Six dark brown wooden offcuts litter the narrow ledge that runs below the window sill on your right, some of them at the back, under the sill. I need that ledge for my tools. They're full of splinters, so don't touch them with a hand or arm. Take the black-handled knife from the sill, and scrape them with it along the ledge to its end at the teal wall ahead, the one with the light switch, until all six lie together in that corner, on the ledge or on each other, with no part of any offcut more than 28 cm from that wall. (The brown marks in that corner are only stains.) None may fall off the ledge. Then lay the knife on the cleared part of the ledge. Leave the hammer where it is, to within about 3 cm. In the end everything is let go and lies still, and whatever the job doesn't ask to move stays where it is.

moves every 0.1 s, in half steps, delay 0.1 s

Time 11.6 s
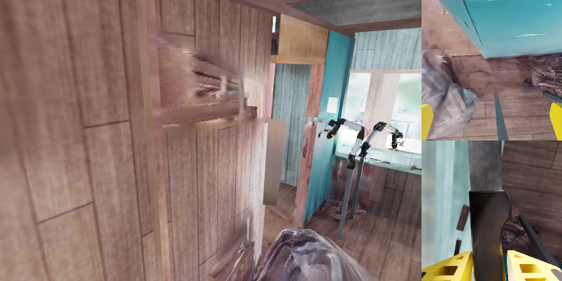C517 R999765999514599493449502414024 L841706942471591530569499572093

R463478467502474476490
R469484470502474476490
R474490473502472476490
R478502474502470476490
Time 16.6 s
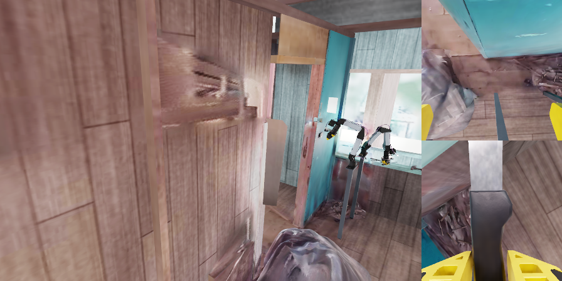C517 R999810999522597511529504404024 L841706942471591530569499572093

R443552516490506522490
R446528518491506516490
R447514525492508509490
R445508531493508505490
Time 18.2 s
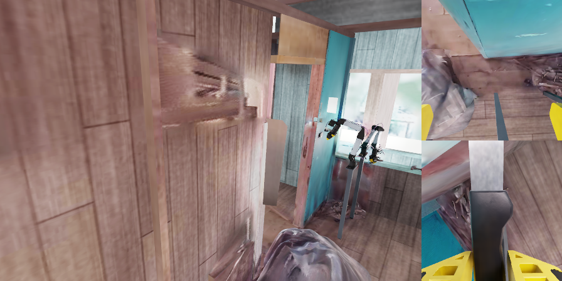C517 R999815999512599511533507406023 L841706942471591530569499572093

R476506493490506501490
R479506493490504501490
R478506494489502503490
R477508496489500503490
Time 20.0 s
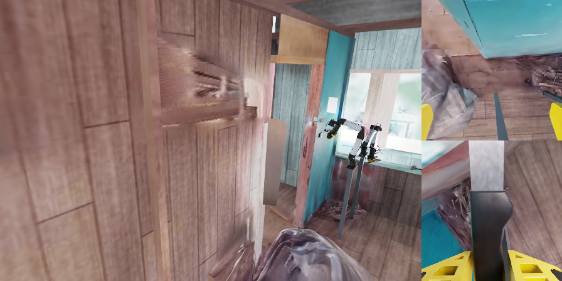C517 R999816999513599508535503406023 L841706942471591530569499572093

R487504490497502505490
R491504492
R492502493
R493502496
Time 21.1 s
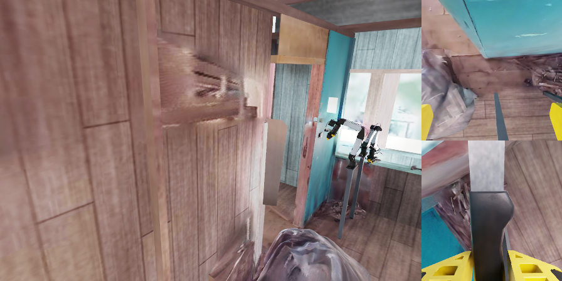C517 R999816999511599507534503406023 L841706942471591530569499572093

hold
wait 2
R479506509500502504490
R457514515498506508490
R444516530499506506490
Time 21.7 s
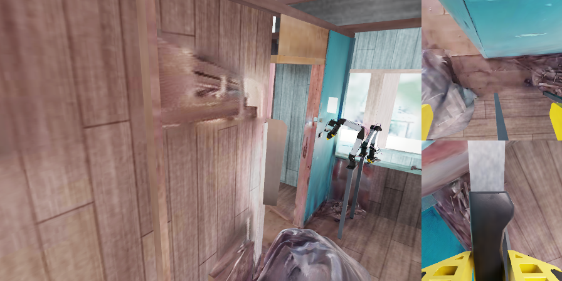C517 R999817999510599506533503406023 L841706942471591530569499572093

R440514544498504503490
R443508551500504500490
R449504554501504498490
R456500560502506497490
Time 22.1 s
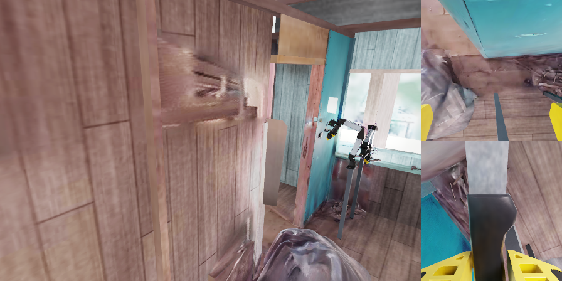C517 R999819999503600501535500406023 L841706942471591530569499572093

R462500566502506497490
R463498569503506495490
R465498572504506493490
R461498572504506493490
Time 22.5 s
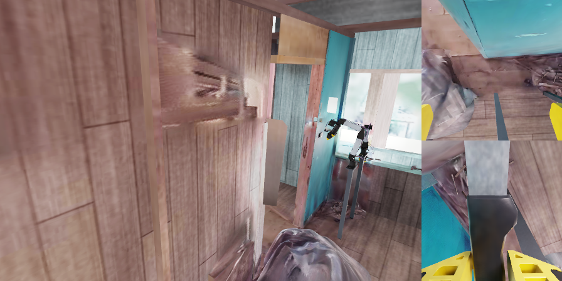C517 R999819999502600499537498407023 L841706942471591530569499572093

R460498574506508494490
R461500577506508494490
R458500577506506494490
R457498579506506494490
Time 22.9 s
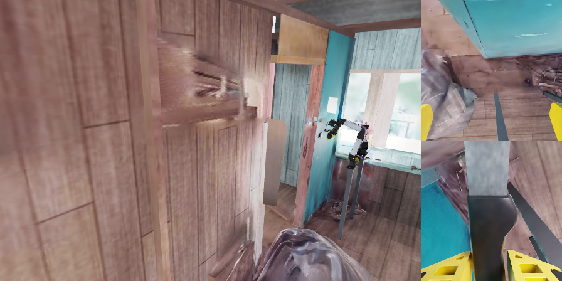C517 R999819999502600498537497407023 L841706942471591530569499572093

R453498579507504495490
R452498581507504495490
R450498580507504495490
R447498580508502498490
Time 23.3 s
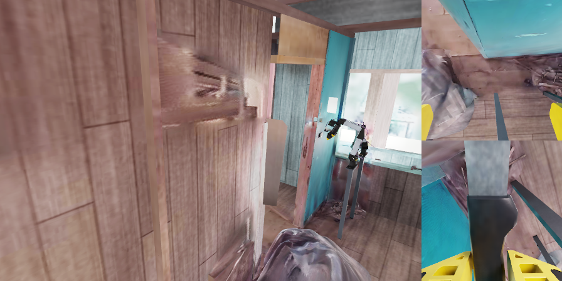C517 R999819999503600497538496408023 L841706942471591530569499572093

R444498581510500499490
R443498580511500502490
R439498578510498503490
R436498579511498504490
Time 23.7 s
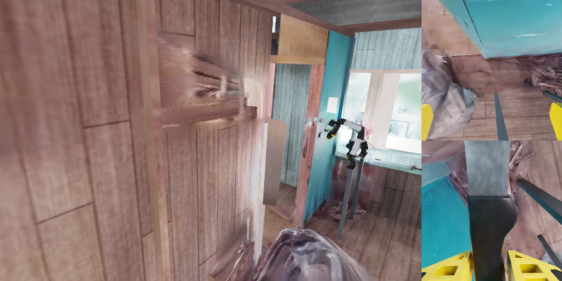C517 R991819999503600498540497408023 L841706942471591530569499572093

R432498579510498506490
R429496579512496507490
R426496580511496509490
R431496576511496509490
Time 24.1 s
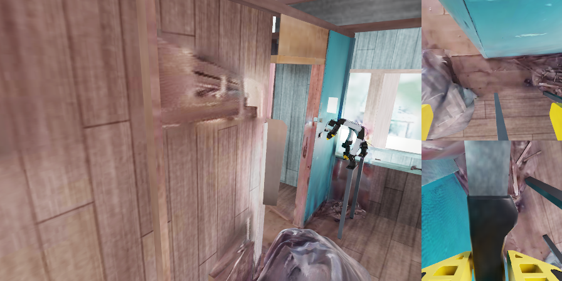C517 R981819999503600499542498409023 L841706942471591530569499572093

R436496572511496509490
R446490566516496509490
R454482564519494511490
R481476549520496509490
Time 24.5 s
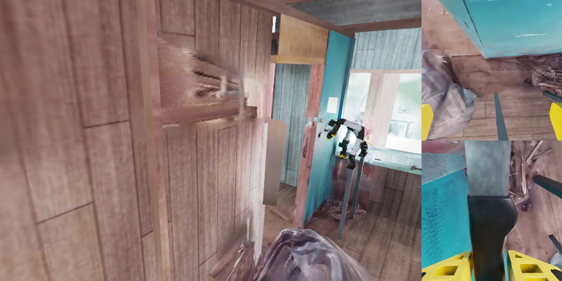C517 R975819999502600502543501410023 L841706942471591530569499572093

R502472540520498505490
R511462525520502502490
R516448516518502501490
R515426527521510500490
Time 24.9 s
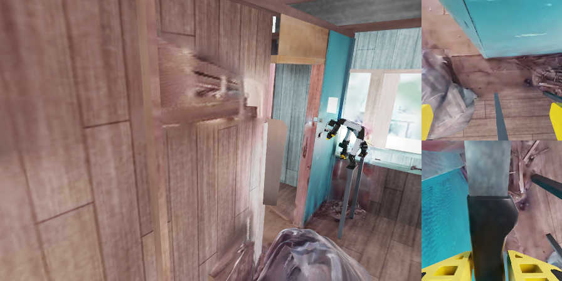C517 R976819999503600499543498410023 L841706942471591530569499572093

R509410540523514500490
R505426544522512499490
R503448539517508498490
R504472533514506496490
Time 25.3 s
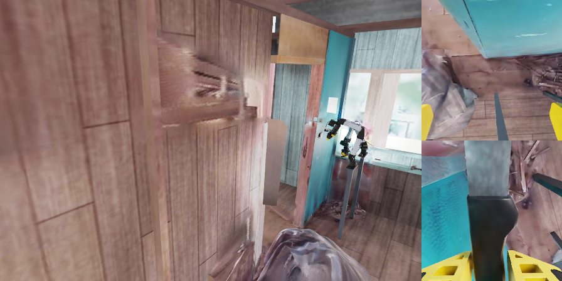C517 R977810999502600503539502408023 L841706942471591530569499572093

R504478530513504498490
R502478536515502497490
R501478538517502498490
R500478537516502500490
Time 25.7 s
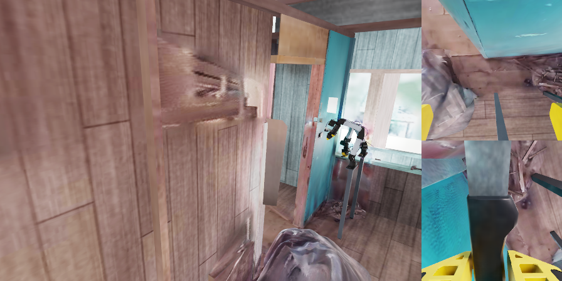C517 R978810999503600502537501407023 L841706942471591530569499572093

R499480534513500501490
R498488527511500502490
R498494520509500501490
R498496515506500501490
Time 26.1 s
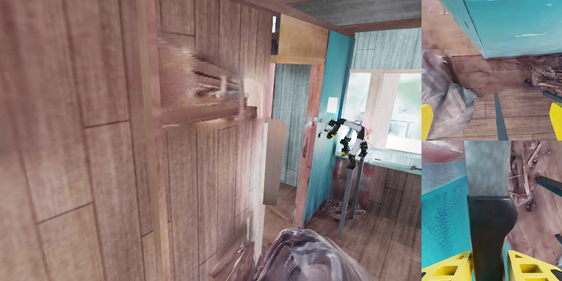C517 R978808999504600506537505407023 L841706942471591530569499572093

R498498512
R498498508
R499498506
R500498504
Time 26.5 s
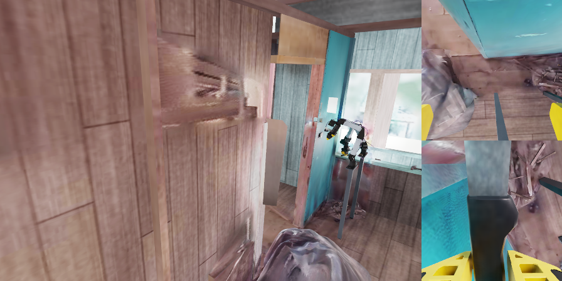C517 R978808999504600508537506407023 L841706942471591530569499572093

R500498504
R498498503
R498498503
hold
hold
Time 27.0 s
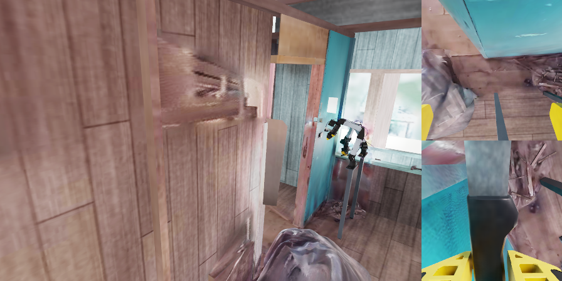C517 R978807999504600509537507407023 L841706942471591530569499572093

hold
R505498491501492505490
R511496485506486510490
R526494459503484511490
R533496434498482512490
R539498421494480510490
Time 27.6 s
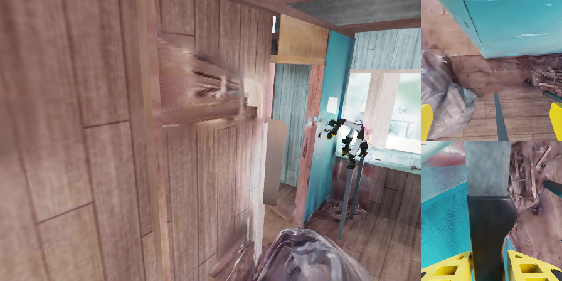C517 R983805999501599512539511409023 L841706942471591530569499572093

R540498419494480510490
R539500421495480509490
R538500422495480509490
R539502423495480509490
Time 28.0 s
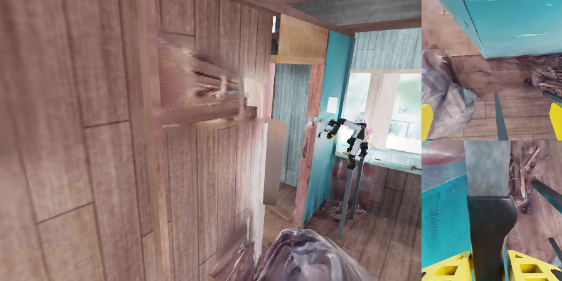C517 R991804999499600510543509410023 L841706942471591530569499572093

R539502423495480509490
R541504424496480507490
R541506424496478507490
R543508425496478507490
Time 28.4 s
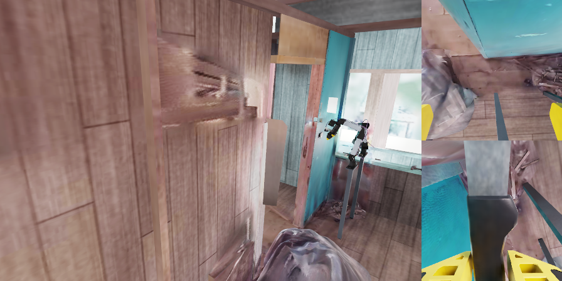C517 R999803999499600508546508411023 L841706942471591530569499572093

R543510425496478507490
R542510427497478505490
R539510428497478505490
R536510426496478507490
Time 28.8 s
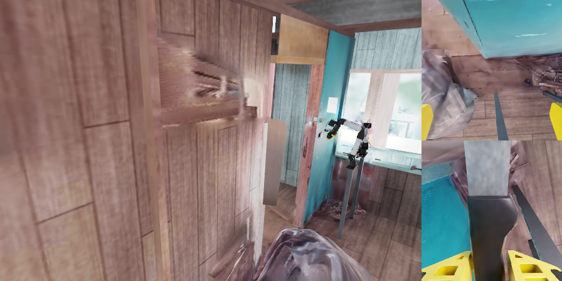C517 R999803999500600506548506412023 L841706942471591530569499572093

R534510425495478509490
R534510425494478510490
R533510427494478510490
R526512423492478514490
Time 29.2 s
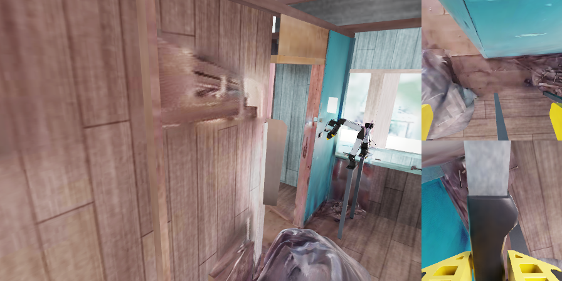C517 R999803999501600505549504413023 L841706942471591530569499572093

R519516419489478519490
R519516423489478519490
R521514427490478517490
R526516434493480512490
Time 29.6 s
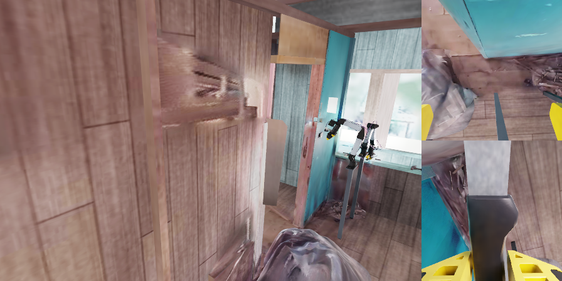C517 R999803999500600503551503414023 L841706942471591530569499572093

R528520442494482510490
R511522460496482511490
R504526470498486512490
R501528475498490512490
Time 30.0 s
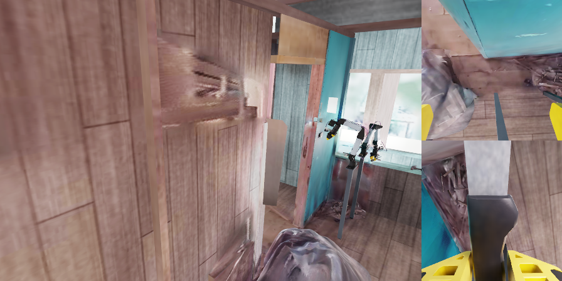C517 R999804999502600502554501416023 L841706942471591530569499572093

R504530477498496511490
R504530481499498509490
R496526486499496509490
R494526490499496509490
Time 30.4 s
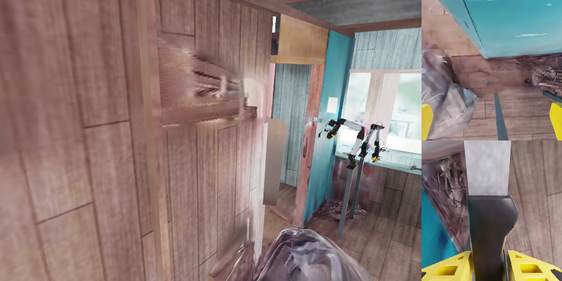C517 R999806999501600502553501415023 L841706942471591530569499572093

R492528493499498509490
R492530493498498511490
R492530491498498511490
R492530491498498511490
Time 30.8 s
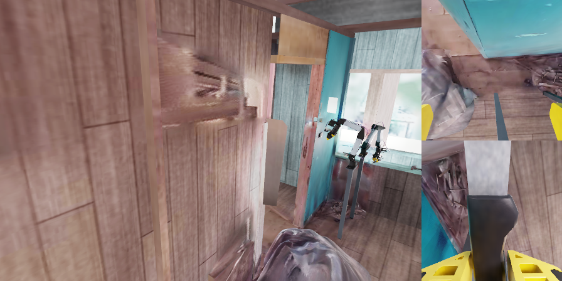C517 R999807999501600502552501415023 L841706942471591530569499572093

R489528491499498509490
R482526495499498509490
R480522495501498510490
R479520497501498510490
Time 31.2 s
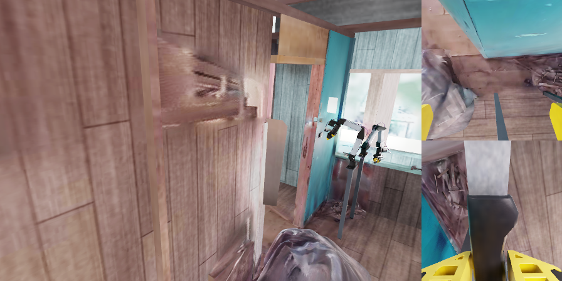C517 R999809999501600501552501414023 L841706942471591530569499572093

R478520499501498510490
R477520500501496510490
R477520500501496510490
R478516501499496509490
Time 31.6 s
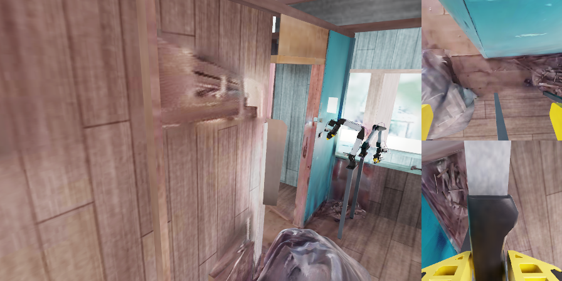C517 R999810999499600501552501414023 L841706942471591530569499572093

R487510502
R494504503
R495502504
R496500502
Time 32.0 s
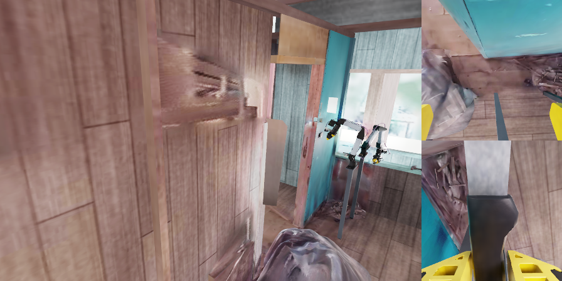C517 R999811999497600501553502415023 L841706942471591530569499572093

hold
R493510508498502508490
R487520515494504515490
R481528521491504520490
R470526524489504524490
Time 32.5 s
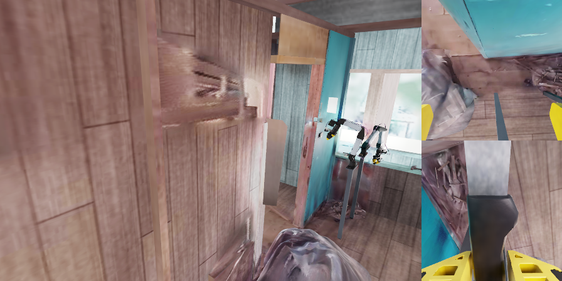C517 R999814999494600500553503415023 L841706942471591530569499572093

R458514522492504518490
R451506518495506513490
R446494526498508508490
R446488538501510505490
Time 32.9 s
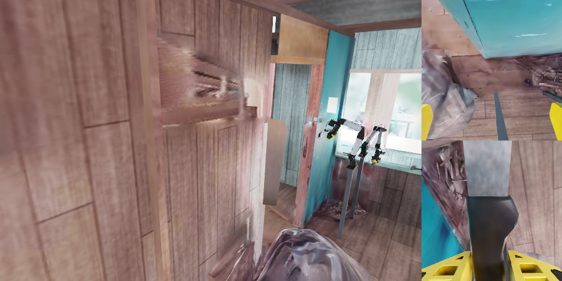C517 R999816999491600498553504416023 L841706942471591530569499572093

R437486549501510505490
R435484557504512505490
R431484560505512503490
R433486561505514503490
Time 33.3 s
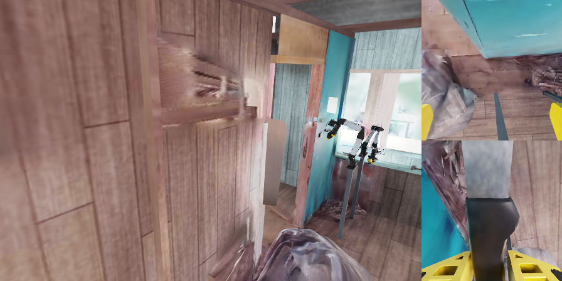C517 R999816999488599497554504416023 L841706942471591530569499572093

R436486560503514502490
R437486561504514500490
R437486561503514502490
R437486561503516502490
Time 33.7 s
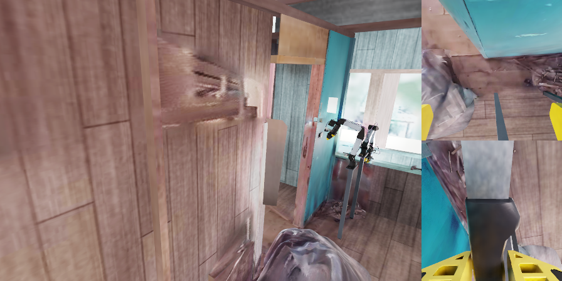C517 R999816999487599496554504416023 L841706942471591530569499572093

R439486562503516502490
R438488564502516504490
R432490553498514508490
R427494543492514509490
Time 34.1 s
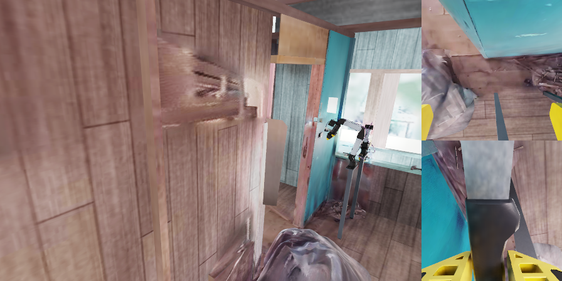C517 R999816999486599496554504416023 L841706942471591530569499572093

R425496538491514508490
R422498527487512511490
R423498522485512510490
R426496524485510510490
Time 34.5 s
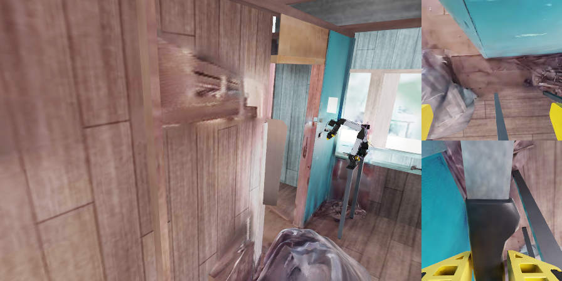C517 R999816999486599496555505416023 L841706942471591530569499572093

R428496525486508508490
R432496523486508508490
R433496520486508508490
R433496520488506509490
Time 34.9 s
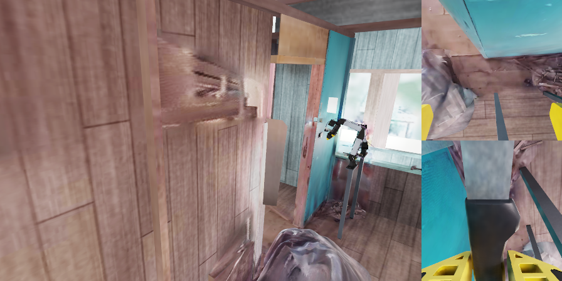C517 R997816999485599496556505417023 L841706942471591530569499572093

R432496519488504509490
R432496519487504506490
R432496519487504506490
R433496520487504506490
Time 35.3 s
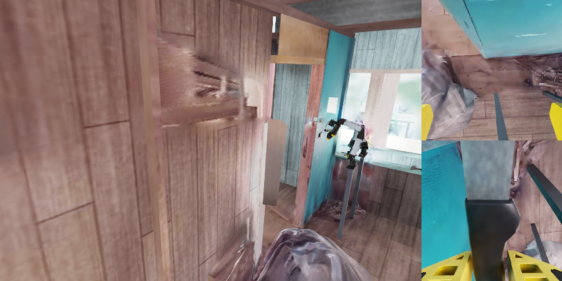C517 R989816999484599496557506418023 L841706942471591530569499572093

R442498517489502507490
R448498514489502507490
R458494508492500507490
R465488505494500506490
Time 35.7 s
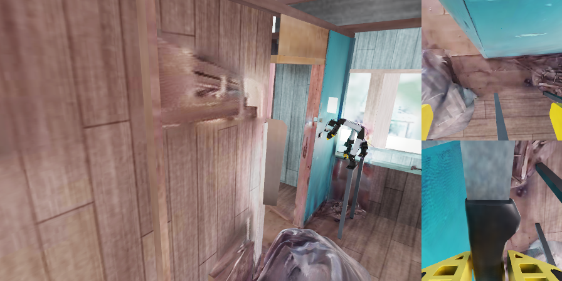C517 R981815999482598496559508420023 L841706942471591530569499572093

R493488492496502502490
R519488483498504499490
R529480470498510496490
R531470462497512494490
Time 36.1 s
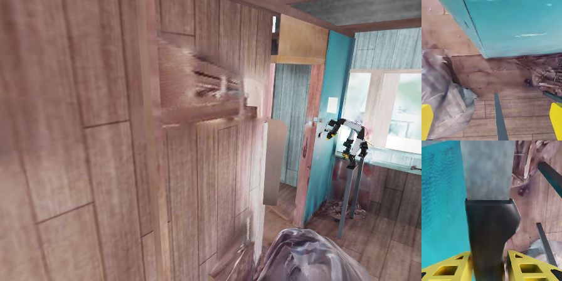C517 R980815999481598496559508420023 L841706942471591530569499572093

R521446471499522495490
R511428485501530494490
R507438492501526494490
R509460489499520495490
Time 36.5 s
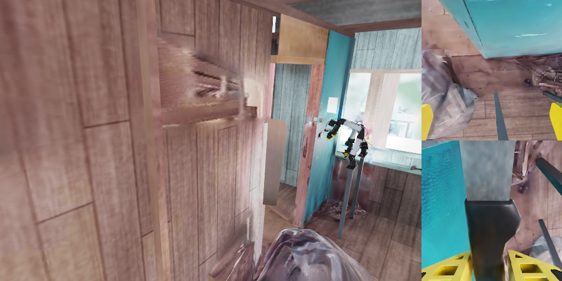C517 R982810999481598498553509416023 L841706942471591530569499572093

R509482480494512494490
R510490474492510493490
R509488480492508493490
R508488482494506494490
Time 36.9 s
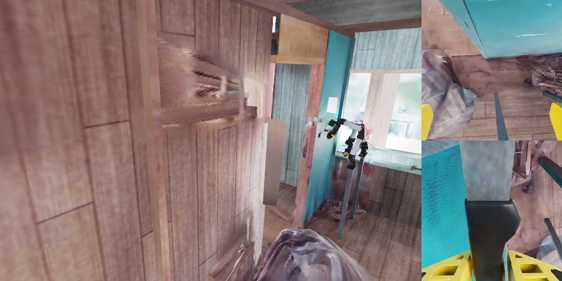C517 R982808999481598500549509413023 L841706942471591530569499572093

R507486488496504495490
R504490493
R504494498
hold
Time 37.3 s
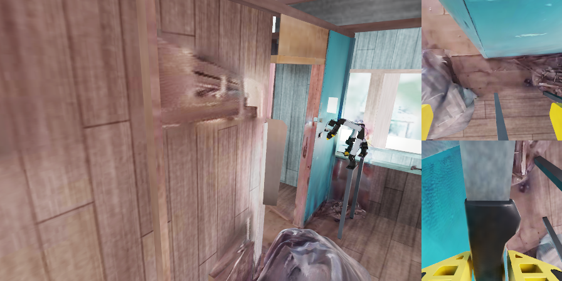C517 R983806999484599498547506412023 L841706942471591530569499572093

hold
hold
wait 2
R512496507511504504490
R527492513520510509490
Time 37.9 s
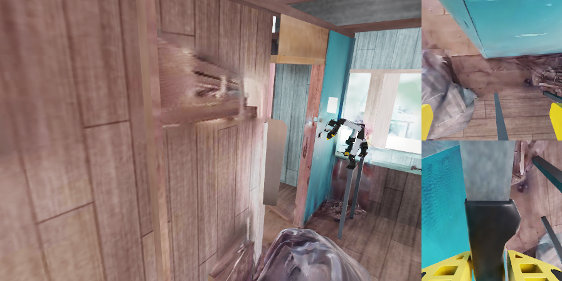C517 R983806999484599497547505412023 L841706942471591530569499572093

R547488502525518509490
R560486500528520511490
R561486494528520511490
R561486491528520511490
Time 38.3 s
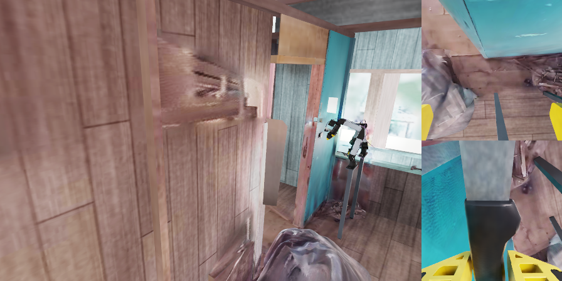C517 R994805999483598505533511406023 L841706942471591530569499572093

R561486494529520510490
R563484495532520509490
R568484498534520506490
R570484499536520505490
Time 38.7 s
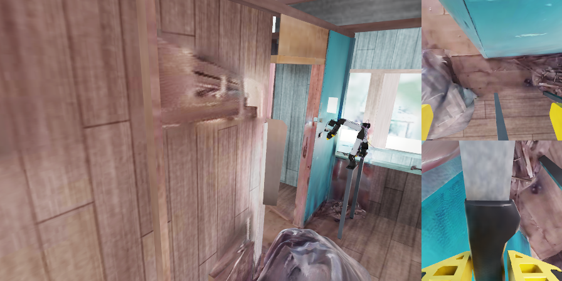C517 R999803999483598514518517403023 L841706942471591530569499572093

R574484503537520503490
R577484507538520501490
R576492509537520500490
R571502504536522502490
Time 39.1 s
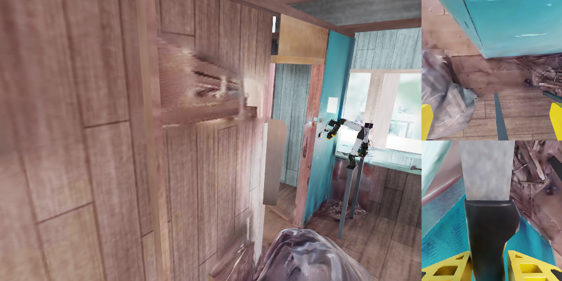C517 R999802999486595527497527404023 L841706942471591530569499572093

R575500513535520499490
R580500521536520498490
R567496527533512496490
R576496532533518494490
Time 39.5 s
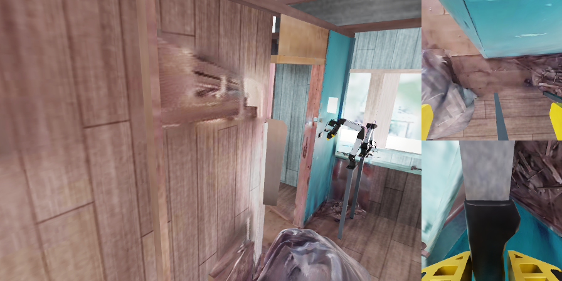C517 R999803999491592538481536409023 L841706942471591530569499572093

R589494535535524495490
R601500533535528495490
R607500534536530493490
R604504539534528492490
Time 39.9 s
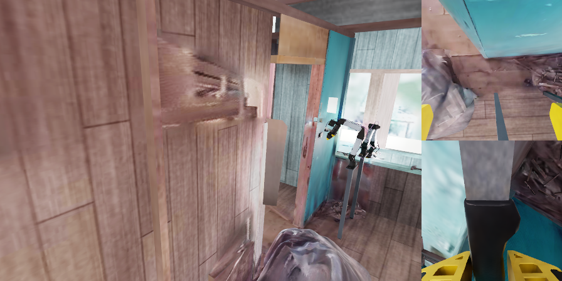C517 R999804999498589546469544415023 L841706942471591530569499572093

R603504541533528491490
R602506543533526491490
R604506544531526490490
R598508542528522491490
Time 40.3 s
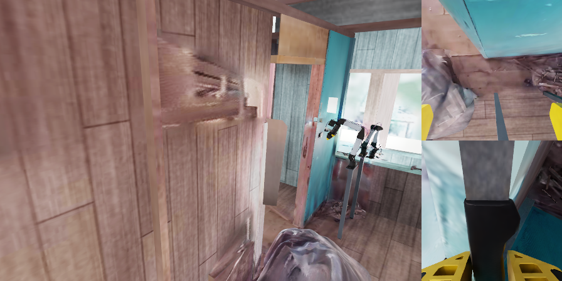C517 R999806999509584553455551427023 L841706942471591530569499572093

R590508540527520490490
R568514534523512492490
R547520527519506495490
R531522522518500497490
